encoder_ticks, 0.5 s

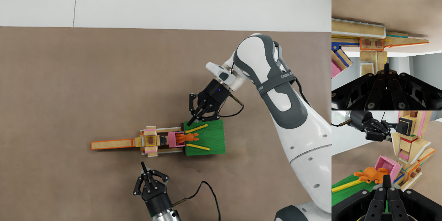R joints 10 44 -3 -73 53 68 -134, 519 -98 141, -71 61 -34, 65 76 1, 2. L joints -31 8 -44 -135 76 99 39, 373 61 112, 83 40 -38, -42 91 4, 0. Camera 452 1 864, 15 -2 -99, 0 -100 2
2166,2553,2016,1222,2650,2822,522,2,1701,2143,1548,511,2917,3175,2497,0

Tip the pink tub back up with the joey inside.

2166,2553,2017,1222,2650,2823,528,1,1697,2162,1552,529,2952,3156,2474,0
